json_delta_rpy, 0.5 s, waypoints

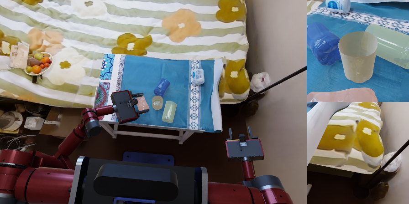R 293 -441 126, 93 -1 -36, 11 -95 31, 78. L 392 40 129, 39 -84 -38, -91 -42 -1, 78. Camera 69 -25 1154, 31 1 -95, 8 -100 1

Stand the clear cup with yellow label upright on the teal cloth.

{"left": {"position": {"x": -1.7, "y": 3.8, "z": 2.9}}}
